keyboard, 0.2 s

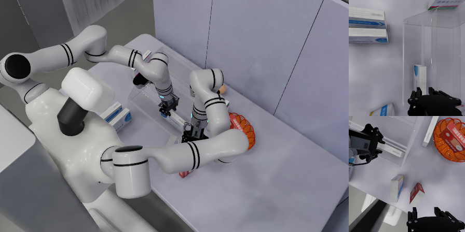R 60 1124 567, -10 98 -17, 95 5 -30, 47. L -19 1206 773, 12 99 11, 67 -16 72, 25. Camera 1315, 0 85 53, 100 1 0

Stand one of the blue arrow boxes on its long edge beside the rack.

L> r15 w1 x1
